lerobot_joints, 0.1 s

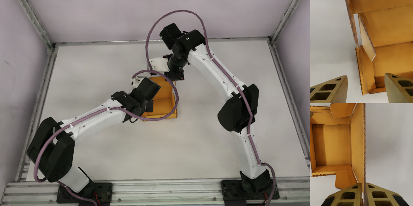R joints 33 130 136 -79 -9 -63, 402 -16 176, 15 28 -95, 98 9 18, 1. L joints -43 91 64 -33 -25 -35, 326 92 125, 61 -1 -79, -3 -100 -1, 39. Camera -141 21 943, 49 2 -87, -1 -100 -3
{"right_j1.pos": 33.1, "right_j2.pos": 129.9, "right_j3.pos": 135.7, "right_j4.pos": -79.4, "right_j5.pos": -8.6, "right_j6.pos": -63.1, "right_grip.pos": 1, "left_j1.pos": -42.9, "left_j2.pos": 91.3, "left_j3.pos": 64.0, "left_j4.pos": -33.0, "left_j5.pos": -24.5, "left_j6.pos": -34.8, "left_grip.pos": 42}

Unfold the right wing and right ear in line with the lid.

{"right_j1.pos": 33.1, "right_j2.pos": 129.9, "right_j3.pos": 135.7, "right_j4.pos": -79.4, "right_j5.pos": -8.6, "right_j6.pos": -63.1, "right_grip.pos": 0, "left_j1.pos": -43.0, "left_j2.pos": 90.0, "left_j3.pos": 63.9, "left_j4.pos": -31.0, "left_j5.pos": -25.7, "left_j6.pos": -34.8, "left_grip.pos": 43}
